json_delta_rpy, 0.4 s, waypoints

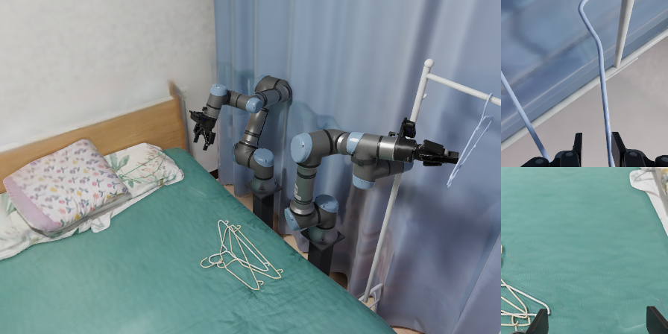R 376 -300 413, 44 1 -90, 1 -100 -1, 88. L 121 822 860, -41 90 13, 55 13 83, 30. Camera 1254 1326 1598, -48 -65 -58, -81 59 0

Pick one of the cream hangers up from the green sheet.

{"left": {"position": {"x": 6.5, "y": -16.6, "z": -1.0}, "rotation": {"roll": 0.0, "pitch": 0.1, "yaw": 0.0}}}
